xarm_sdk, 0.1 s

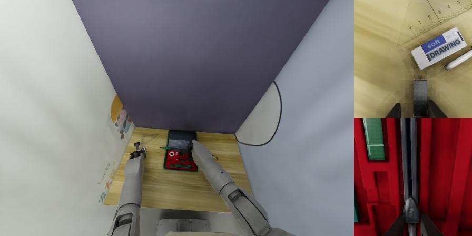R 546 -54 28, -5 0 -100, 100 -9 -5, 14. L 593 383 15, 49 17 -85, 31 -95 0, 22. Base. Camera 157 61 944, 69 1 -73, 1 -100 0
right.set_servo_cartesian([546.2, -53.6, 27.5, -177.3, 0.4, 85.1])
right.set_gripper_position(134)
left.set_servo_cartesian([593.0, 382.8, 15.5, -179.8, -31.3, 18.2])
left.set_gripper_position(212)
base.move(0.0, 0.0, 0.0)

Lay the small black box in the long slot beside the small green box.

right.set_servo_cartesian([545.2, -51.7, 25.8, -177.2, 0.2, 85.5])
right.set_gripper_position(141)
left.set_servo_cartesian([595.7, 379.1, 15.1, -180.6, -31.4, 18.3])
left.set_gripper_position(220)
